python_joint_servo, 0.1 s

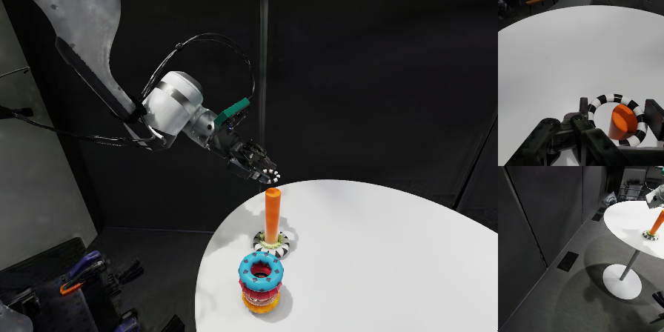R joints -4 14 7 -129 -88 125 -42, 598 -132 231, 37 -78 -50, -91 -42 -3, 58. Camera 186 -484 542, 61 63 -47, 72 -70 -1
arm.servo_j([-0.073, 0.245, 0.129, -2.243, -1.535, 2.189, -0.731])
arm.gripper.move(0.058)

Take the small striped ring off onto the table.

arm.servo_j([-0.033, 0.329, 0.157, -2.134, -1.473, 2.120, -0.794])
arm.gripper.move(0.048)
